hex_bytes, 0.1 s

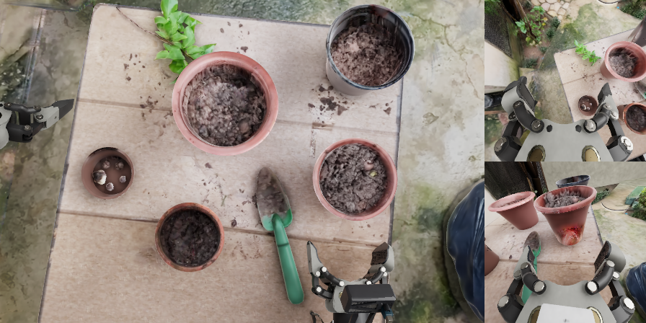R 182 824 -12, -1 12 99, 99 14 -1, 119. L -279 663 202, 33 58 74, 92 0 -40, 121. Camera 891, 1 99 14, 100 -1 0

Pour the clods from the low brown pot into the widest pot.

7FF80282B800800800000800800800800800800000
